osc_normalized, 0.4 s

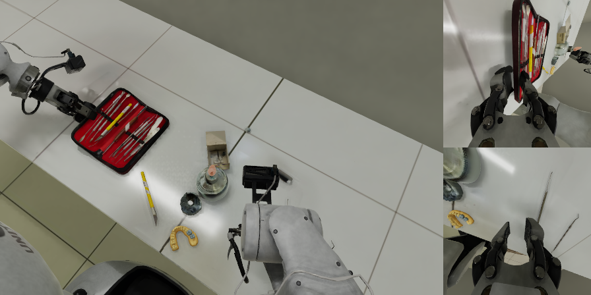R 366 -203 64, 23 12 -97, 49 -87 0, 30. L 395 327 38, 27 -68 -68, -1 -70 71, 13. Camera 190 -217 733, 39 25 -88, 54 -84 0

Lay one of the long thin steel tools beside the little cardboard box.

[0.213, -0.247, -0.165, 0.001, -0.001, -0.125, 0.48, 0.000, 0.000, 0.000, 0.000, 0.000, 0.000, 0.85]
